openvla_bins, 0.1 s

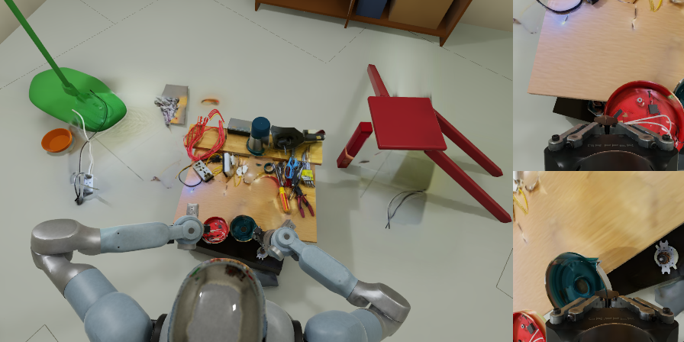R -15 273 1293, -39 13 91, 62 77 16, 3. L -223 237 1264, -2 16 99, 100 3 1, 2. Camera 1514, 2 -49 -87

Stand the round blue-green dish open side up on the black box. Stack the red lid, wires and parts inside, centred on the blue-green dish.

126 133 125 129 129 129 0 126 130 128 128 131 132 0
